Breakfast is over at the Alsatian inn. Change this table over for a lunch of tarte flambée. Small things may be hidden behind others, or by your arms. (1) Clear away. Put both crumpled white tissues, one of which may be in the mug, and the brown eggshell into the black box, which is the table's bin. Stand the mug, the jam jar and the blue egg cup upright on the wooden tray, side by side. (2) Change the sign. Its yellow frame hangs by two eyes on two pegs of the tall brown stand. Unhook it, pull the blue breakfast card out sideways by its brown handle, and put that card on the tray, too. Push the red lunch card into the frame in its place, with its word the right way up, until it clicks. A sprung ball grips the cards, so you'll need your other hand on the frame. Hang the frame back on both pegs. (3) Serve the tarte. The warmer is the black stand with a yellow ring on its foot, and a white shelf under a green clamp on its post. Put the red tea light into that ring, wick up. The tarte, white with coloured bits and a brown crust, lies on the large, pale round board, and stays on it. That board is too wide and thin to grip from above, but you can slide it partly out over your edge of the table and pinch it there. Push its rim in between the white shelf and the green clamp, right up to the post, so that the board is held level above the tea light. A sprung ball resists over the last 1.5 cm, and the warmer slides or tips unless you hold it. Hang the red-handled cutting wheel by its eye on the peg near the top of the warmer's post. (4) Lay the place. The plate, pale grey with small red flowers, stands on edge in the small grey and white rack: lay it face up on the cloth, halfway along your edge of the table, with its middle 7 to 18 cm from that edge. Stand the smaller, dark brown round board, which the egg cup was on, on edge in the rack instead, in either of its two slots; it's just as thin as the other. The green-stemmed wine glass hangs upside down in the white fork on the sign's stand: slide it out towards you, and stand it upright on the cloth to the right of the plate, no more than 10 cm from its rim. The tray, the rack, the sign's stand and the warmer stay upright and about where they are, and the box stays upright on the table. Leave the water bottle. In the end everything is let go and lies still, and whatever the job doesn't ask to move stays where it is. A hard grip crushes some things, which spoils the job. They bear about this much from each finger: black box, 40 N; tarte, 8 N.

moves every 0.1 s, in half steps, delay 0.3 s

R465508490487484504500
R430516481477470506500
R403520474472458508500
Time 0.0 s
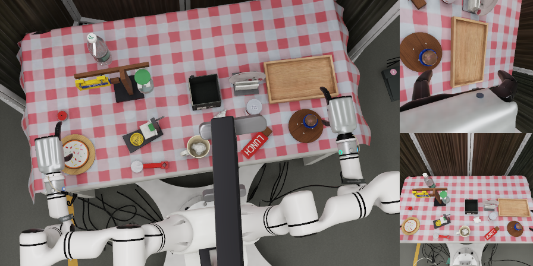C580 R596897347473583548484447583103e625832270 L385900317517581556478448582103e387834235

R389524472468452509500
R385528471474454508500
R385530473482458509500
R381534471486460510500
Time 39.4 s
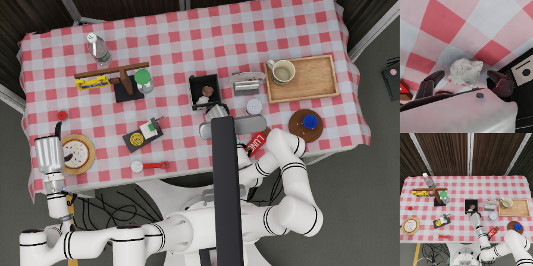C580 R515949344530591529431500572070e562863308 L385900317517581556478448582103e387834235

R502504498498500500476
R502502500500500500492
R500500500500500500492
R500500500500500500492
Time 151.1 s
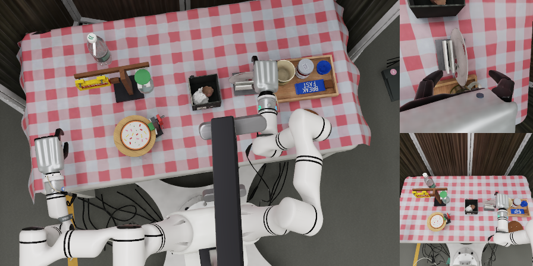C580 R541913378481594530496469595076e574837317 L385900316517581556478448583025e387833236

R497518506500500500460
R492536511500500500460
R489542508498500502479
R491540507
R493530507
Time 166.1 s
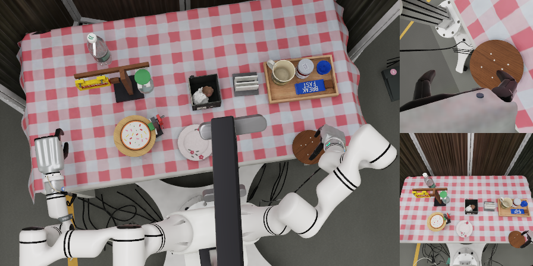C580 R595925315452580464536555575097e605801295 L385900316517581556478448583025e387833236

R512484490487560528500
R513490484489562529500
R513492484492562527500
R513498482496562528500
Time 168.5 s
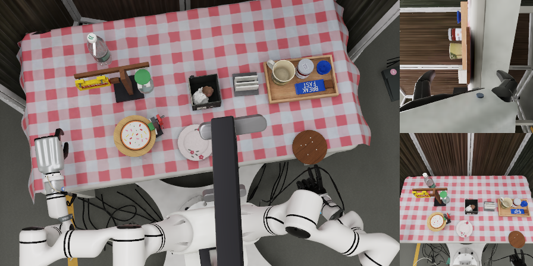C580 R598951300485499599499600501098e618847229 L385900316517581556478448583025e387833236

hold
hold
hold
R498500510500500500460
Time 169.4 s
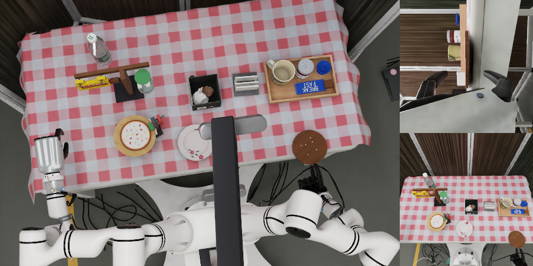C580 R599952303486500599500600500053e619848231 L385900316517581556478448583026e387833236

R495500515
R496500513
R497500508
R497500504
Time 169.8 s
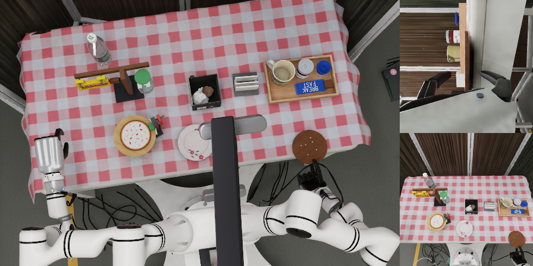C580 R599952307485500599500600500048e619849233 L385900316517581556478448583026e387833236

hold
hold
hold
hold
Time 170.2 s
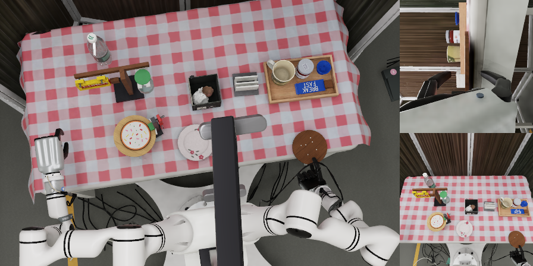C580 R599952308485500599500600500048e620849234 L385900316517581556478448583026e387833236

hold
R498500500500500500460
R498500500500500500460
R500500500500500500487
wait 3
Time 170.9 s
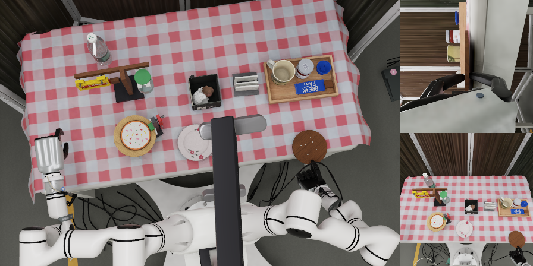C580 R598952308485500599500600500005e620848234 L385900316517581556478448583026e387833236

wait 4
R495466503502496498499
R491432509503492496499
R473428526504470487499
R455442537504452478499
R448450546506446475499
R446456546506444475499
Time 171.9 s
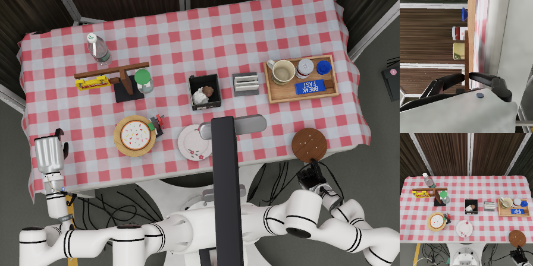C580 R595942310476500597504600501005e622842236 L385900316517581556478448583026e387833236

R450460549506446473499
R449458554509446471499
R450458559511448471499
R453458563513448470499
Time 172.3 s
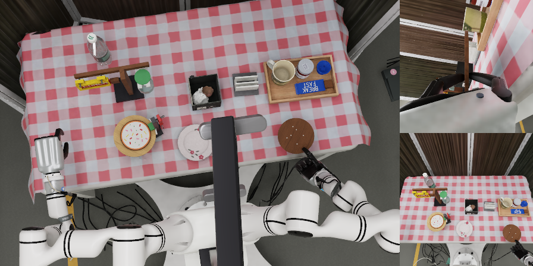C580 R585933319441504580520597511005e626834249 L385900316517581556478448583026e387833236

R457458566516450466499
R457460568516452466499
R456464560518454466499
R457466554520454467499
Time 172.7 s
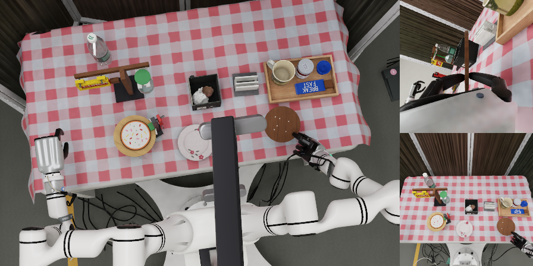C580 R576926330419512558532591526005e626827266 L385900316517581556478448583026e387833236

R458472544520454465499
R459474540522456465499
R458478532522456467499
R457480525522456467499
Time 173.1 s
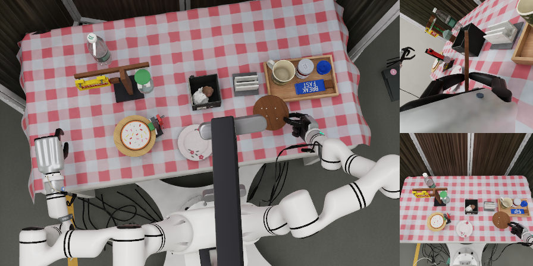C580 R566918343409531527541574553005e620820282 L385900316517581556478448583026e387833236

R457482527524458465499
R457484529524458465499
R457482538524460465499
R460482546524460465499
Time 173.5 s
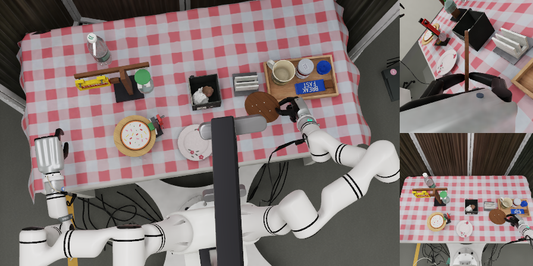C580 R559915349413548507537556574005e615818291 L385900316517581556478448583026e387833236

R464482557526460464499
R467480566526462464499
R468480572528464464499
R467480578528466464499
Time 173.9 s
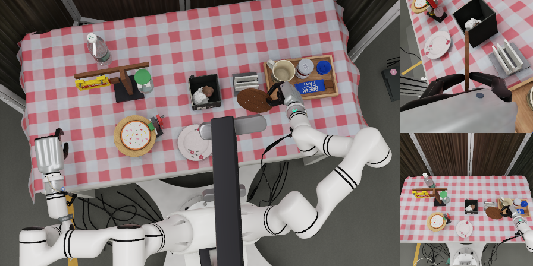C580 R550911359431572492521530593005e607817301 L385900316517581556478448583026e387833236

R470484572526468466499
R471486566523470469499
R480508545515480480499
R487526528510488487499
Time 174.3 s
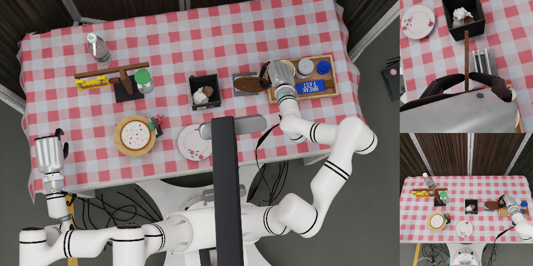C580 R545907372452588493504510599005e599817307 L385900316517581556478448583026e387833236

R494524509503494492499
R496508501
hold
hold
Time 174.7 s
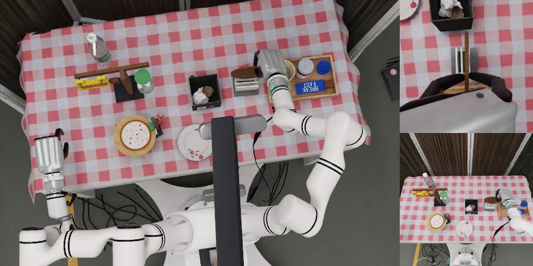C580 R542909380466594497492500600005e593820311 L385900316517581556478448583026e387833236

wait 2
R501506496
R501514492502500502499
R501522492
R501526494
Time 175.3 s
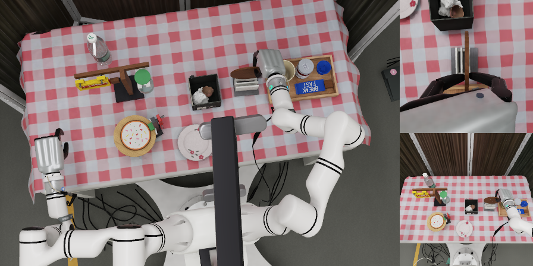C580 R542909381466594497491500600005e593821311 L385900316517581556478448583026e387833236

R500528500
R500534500
R500538498
R501538496
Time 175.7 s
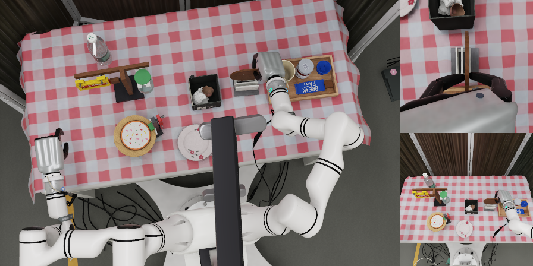C580 R542913380465594498491499600005e593825311 L385900316517581556478448583026e387833236

R503532496
R502526498
R500518500
R500512498
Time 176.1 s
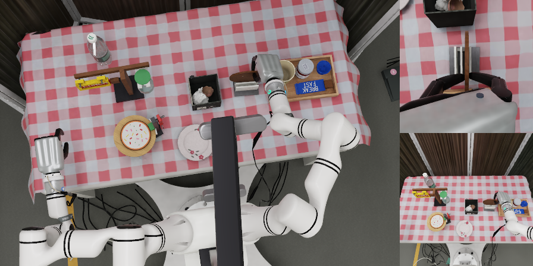C580 R541920380465594498491499600005e593831312 L385900316517581556478448583026e387833236

R501508496
R500504498
hold
hold
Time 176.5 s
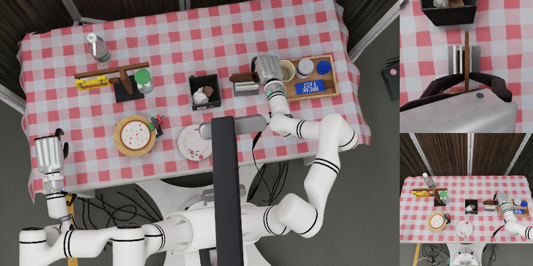C580 R542923380465594498491499600005e592834312 L385900316517581556478448583026e387833236

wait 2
R500502498500500500533
R500502498500500500533
R502500498500500500519
R502500498500500500506
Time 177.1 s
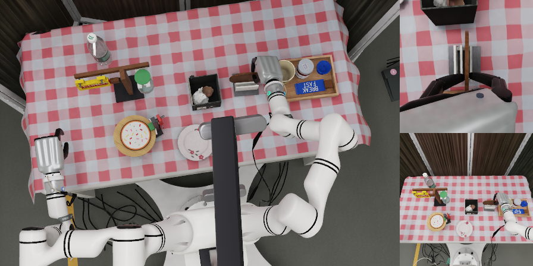C580 R542923380465594498491499600008e592834312 L385900316517581556478448583026e387833236

hold
hold
hold
R500464500500498502540
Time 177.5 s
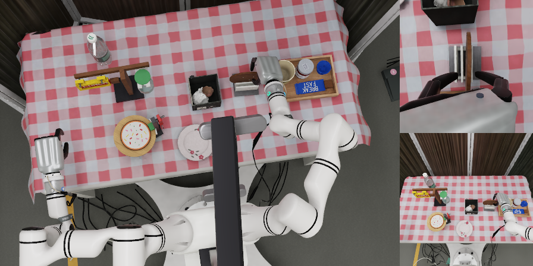C580 R542923379465594498491499600027e593834311 L385900316517581556478448583026e387833236

R502430500499498504540
R449434502503494507531
R391458495504490511517
R358484489499486516509
R359496497499488516505
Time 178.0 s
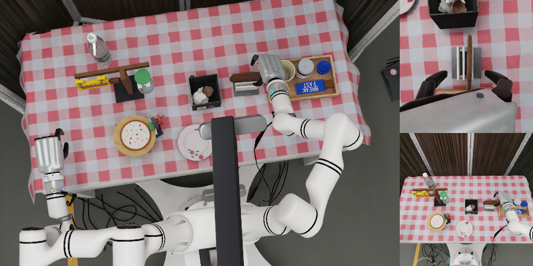C580 R540914380463593498490498600069e592829312 L385900316517581556478448583026e387833236

R363504506498490514500
R361510508496490513500
R362512502497490516500
R361514496497490516500
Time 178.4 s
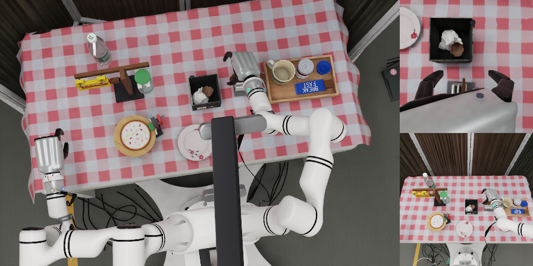C580 R512912379454588494482497598074e580832316 L385900316517581556478448583026e387833236

R361514485493490515500
R361512480493490517500
R375510474493492517500
R389508470492492515500
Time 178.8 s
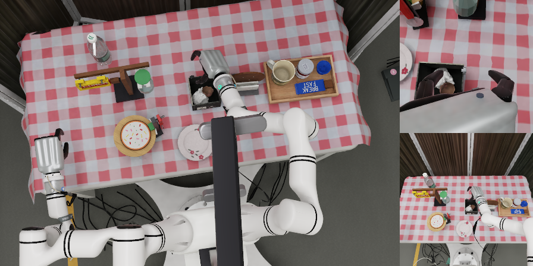C580 R484915380445583489477497597075e563840317 L385900316517581556478448583026e387833236

R409504473494494513500
R425502478494494509500
R458502487497496504500
R485500495
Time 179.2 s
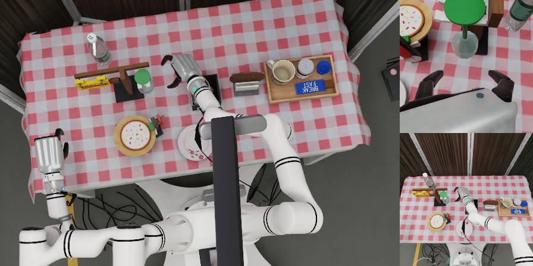C580 R464916375438576483472499596075e550845315 L385900316517581556478448583026e387833236

hold
hold
hold
hold
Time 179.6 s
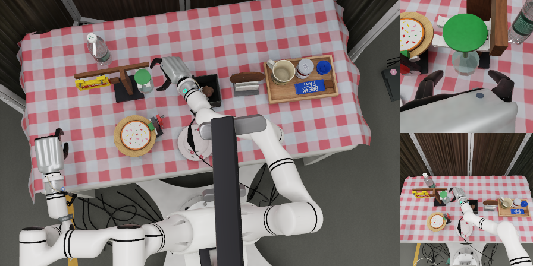C580 R457916373436574480470500596075e544848313 L385900316517581556478448583026e387833236

R487512494
R477524490
R470532483
R470532485
R475526490
R479522491
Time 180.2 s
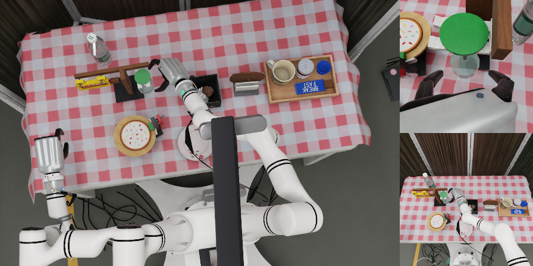C580 R453920372436574481471500596075e541851310 L385900316517581556478448583026e387833236

R483518493
R487514494
R493508495
R496502497
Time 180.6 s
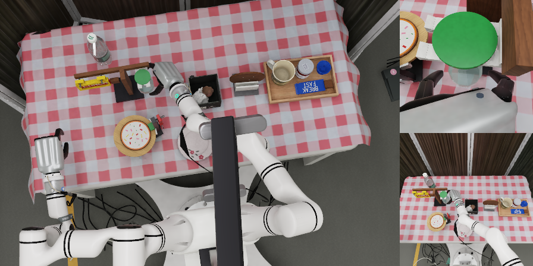C580 R449924371436574481471500596075e535854306 L385900316517581556478448583026e387833236

hold
hold
hold
hold
